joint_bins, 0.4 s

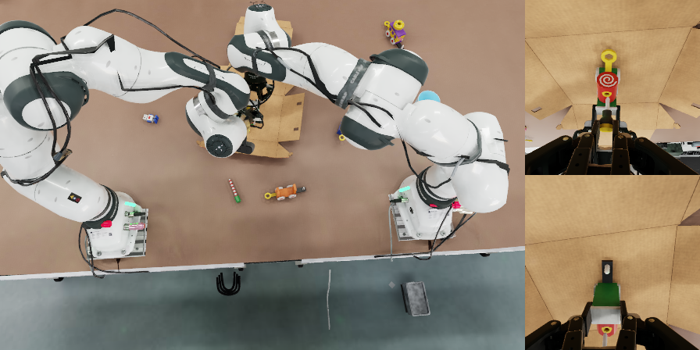R joints 80 51 -40 -87 53 109 40, 370 29 62, -33 10 -94, -30 -95 0, 38. L joints -31 18 -34 -136 102 140 45, 320 47 112, 68 -20 -70, 29 96 1, 19. Camera -255 16 1139, 31 0 -95, -6 -100 -1

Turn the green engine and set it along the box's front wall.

128 128 128 128 128 128 128 0 127 133 129 129 132 126 124 0
